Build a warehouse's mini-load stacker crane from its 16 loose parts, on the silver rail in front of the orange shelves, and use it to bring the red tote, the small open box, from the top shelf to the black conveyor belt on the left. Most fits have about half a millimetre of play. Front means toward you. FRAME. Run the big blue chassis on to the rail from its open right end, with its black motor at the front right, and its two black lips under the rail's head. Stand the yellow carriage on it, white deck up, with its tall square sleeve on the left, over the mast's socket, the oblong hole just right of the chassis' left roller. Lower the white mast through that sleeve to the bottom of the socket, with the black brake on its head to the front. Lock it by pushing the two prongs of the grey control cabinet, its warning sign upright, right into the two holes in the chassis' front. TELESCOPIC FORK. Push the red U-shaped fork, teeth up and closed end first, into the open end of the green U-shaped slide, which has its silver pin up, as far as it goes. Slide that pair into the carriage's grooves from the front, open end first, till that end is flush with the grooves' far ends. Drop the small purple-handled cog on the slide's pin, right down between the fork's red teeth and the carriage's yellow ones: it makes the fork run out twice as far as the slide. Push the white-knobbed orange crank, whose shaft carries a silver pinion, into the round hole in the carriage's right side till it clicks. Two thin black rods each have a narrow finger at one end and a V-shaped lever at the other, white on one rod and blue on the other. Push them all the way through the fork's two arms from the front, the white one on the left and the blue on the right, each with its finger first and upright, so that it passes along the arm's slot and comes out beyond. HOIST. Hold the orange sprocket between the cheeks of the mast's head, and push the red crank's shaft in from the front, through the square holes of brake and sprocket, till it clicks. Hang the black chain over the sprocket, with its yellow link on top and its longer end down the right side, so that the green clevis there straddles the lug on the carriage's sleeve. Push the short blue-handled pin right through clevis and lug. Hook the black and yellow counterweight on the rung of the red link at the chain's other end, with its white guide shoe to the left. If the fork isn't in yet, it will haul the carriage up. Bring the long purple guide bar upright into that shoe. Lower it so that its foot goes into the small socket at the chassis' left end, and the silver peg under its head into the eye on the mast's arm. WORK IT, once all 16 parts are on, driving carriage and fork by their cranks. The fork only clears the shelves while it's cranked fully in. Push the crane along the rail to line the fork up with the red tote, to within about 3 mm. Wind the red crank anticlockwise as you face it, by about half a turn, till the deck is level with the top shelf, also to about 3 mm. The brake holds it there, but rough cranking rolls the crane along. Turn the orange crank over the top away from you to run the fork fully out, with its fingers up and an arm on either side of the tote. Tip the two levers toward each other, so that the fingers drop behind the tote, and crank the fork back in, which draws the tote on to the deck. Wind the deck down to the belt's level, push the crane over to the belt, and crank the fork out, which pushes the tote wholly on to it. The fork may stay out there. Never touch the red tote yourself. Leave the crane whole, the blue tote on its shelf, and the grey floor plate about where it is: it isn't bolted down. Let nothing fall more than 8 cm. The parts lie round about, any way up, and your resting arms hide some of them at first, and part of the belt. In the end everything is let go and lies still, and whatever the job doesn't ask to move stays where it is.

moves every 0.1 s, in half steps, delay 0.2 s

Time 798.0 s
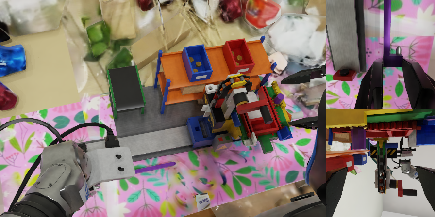C563 R572645330406535498502499400080e614599304 L485667294509599514524511404021e472603249

L494462521538510531490
L495462519538510531490
L496466516536512530490
L498466516533512531490
L501466515533514531490
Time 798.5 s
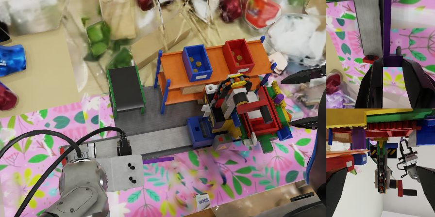C563 R572645330406535498502499400080e614599304 L484660298490591539512540409021e472600246

L503466516534514529490
L505468515535516527490
L507468515535518527490
L508470513535520527490
L512470515535520527490
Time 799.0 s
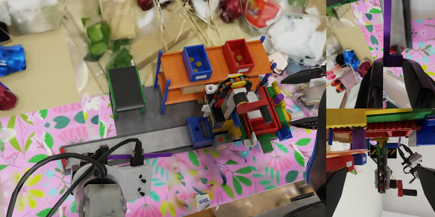C563 R572645330406535498502499400080e614599304 L484653301477576561491561421021e472602244

L512470513533522527490
L512470515533522527490
L512470513531522526490
L516472514531524526490
L517472512531526526490
